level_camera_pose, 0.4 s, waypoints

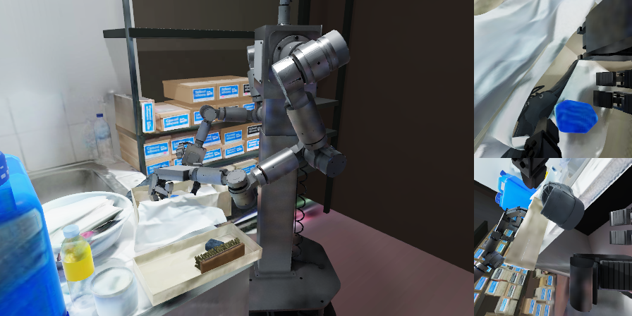R -244 537 1329, -17 0 -99, -14 -99 2, 113, tips -60 -33 151, -97 -161 147, -73 -182 144, -6 -90 64. L -215 506 975, 3 100 4, -100 3 7, 72, tips -58 71 136, -71 149 129, -50 178 130, -11 105 32. Base. Camera 581, 0 34 94, 100 0 0
R439634582483500401486401502113t500500500i500500500m500500500r500500500 L446626494503600504400503507072t500500500i500500500m500500500r500500500 B500500500

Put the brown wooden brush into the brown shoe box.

Rt500499500 L446622494504600505400503507075
